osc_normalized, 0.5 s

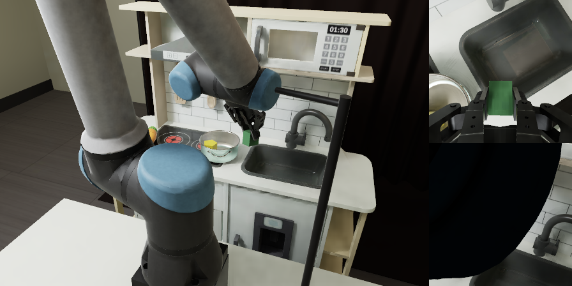R 390 -23 112, 27 -23 -94, -50 -86 7, 25. Camera -379 -203 520, 82 30 -49, 35 -94 1

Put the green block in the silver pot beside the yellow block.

[0.068, 0.143, -0.011, -0.002, -0.069, 0.004, 1.00]
